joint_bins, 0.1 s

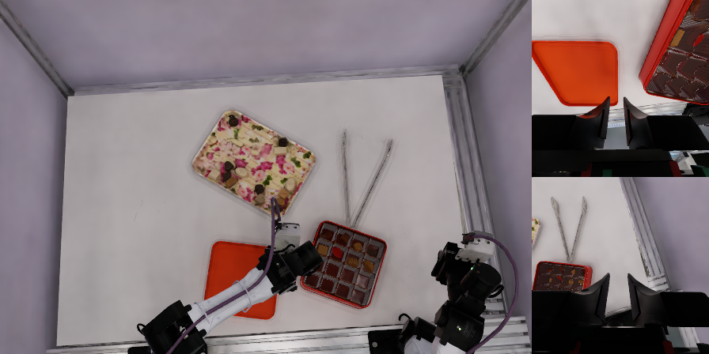R joints -33 32 41 -46 -13 -8, 191 -385 193, 78 -24 -58, -29 -96 0, 37. L joints -61 101 77 -56 -12 -49, 174 14 91, 26 -4 -96, -19 -98 -1, 28. Camera 32 60 1455, 29 -2 -96, -7 -100 0

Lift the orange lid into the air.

128 128 128 128 128 128 101 128 128 128 128 128 128 74
